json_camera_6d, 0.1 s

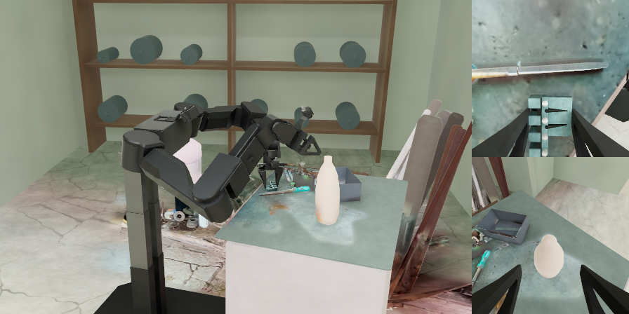R 249 -27 1562, 79 41 46, 35 31 -88, 65. L 141 114 1937, 4 100 3, -99 4 -15, 44. Base. Camera 787, 0 -94 -34
{"right": {"position": [0.249, -0.027, 1.562], "rotation": [0.509, -0.855, -0.101, 0.351, 0.313, -0.882], "gripper": 0.065}, "left": {"position": [0.141, 0.114, 1.937], "rotation": [0.146, 0.023, -0.989, -0.988, 0.043, -0.145], "gripper": 0.044}, "base": [0.000, 0.000, 0.000]}

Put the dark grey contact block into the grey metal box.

{"right": {"position": [0.249, -0.027, 1.562], "rotation": [0.508, -0.855, -0.101, 0.351, 0.313, -0.882], "gripper": 0.066}, "left": {"position": [0.146, 0.080, 1.921], "rotation": [0.169, -0.031, -0.985, -0.984, 0.045, -0.170], "gripper": 0.000}, "base": [0.000, 0.000, 0.000]}
